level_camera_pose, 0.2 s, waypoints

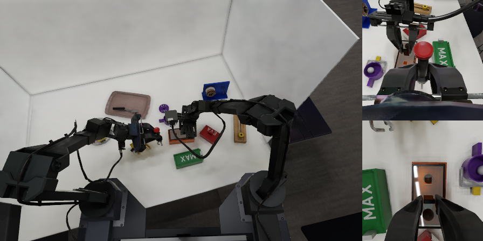R -4 867 408, -35 93 -6, -12 2 99, 16. L -102 760 341, 78 61 14, 21 -4 -98, 13. Camera 942, -1 88 47, 100 1 0
R499717352465593494488502599016 L475690335578561514521496402013

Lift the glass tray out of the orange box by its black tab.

R504714362462592497490500599000 L475690335578561514521497402000
